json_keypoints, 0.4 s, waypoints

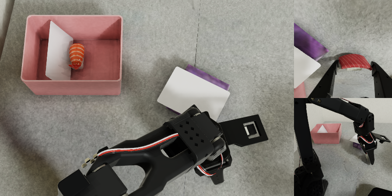R 144 -169 22, 14 -15 -98, -91 -40 -7, 47. Camera -24 -98 675, 35 3 -94, 10 -100 0
{"arm": {"points": [127.9, -151.3, 139.7, 174.9, -155.2, 24.4, 113.5, -182.4, 19.9]}}

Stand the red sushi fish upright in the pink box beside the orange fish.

{"arm": {"points": [92.4, -117.2, 118.6, 166.3, -159.6, 29.8, 121.8, -190.8, 24.4]}}
